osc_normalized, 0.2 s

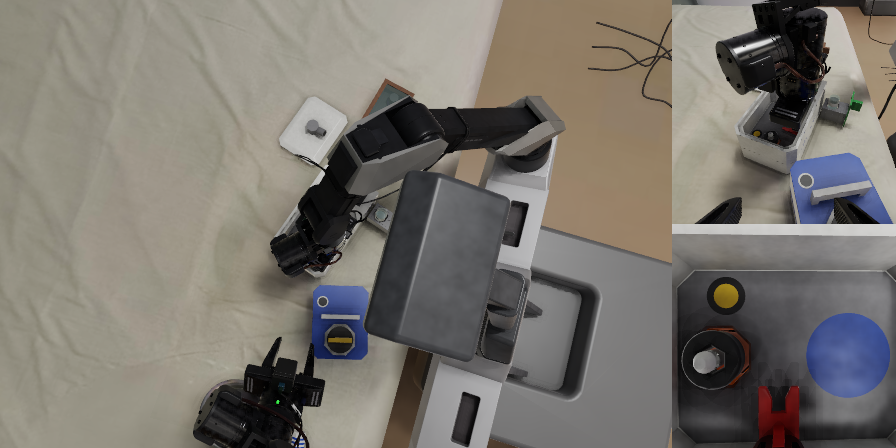R 282 -55 72, -1 -2 -100, -31 -95 2, 4. L 283 144 244, 6 -70 -71, -100 -9 0, 47. Camera 235 71 1062, 5 -17 -98, -96 -28 0

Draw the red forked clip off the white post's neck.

[-0.025, -0.099, -0.009, -0.002, -0.010, 0.013, 1.00, 0.000, 0.000, 0.000, 0.000, 0.000, 0.000, -0.02]
